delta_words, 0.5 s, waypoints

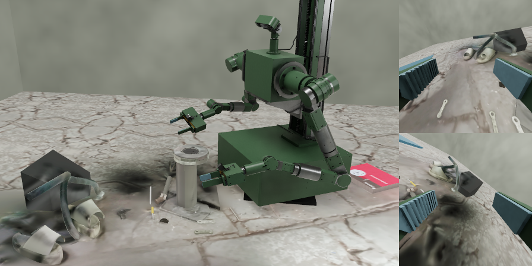R -130 726 2092, -85 20 -49, -53 -45 72, 86. L 19 724 1425, -97 19 -16, -12 19 97, 86. Camera 1008, 0 34 94, 100 0 0

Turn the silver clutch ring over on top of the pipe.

R right 42 down 7 near 102 tipaway 4 ccw 23 tipleft 21 L left 32 down 10 away 64 tipnear 22 cw 21 tipleft 13
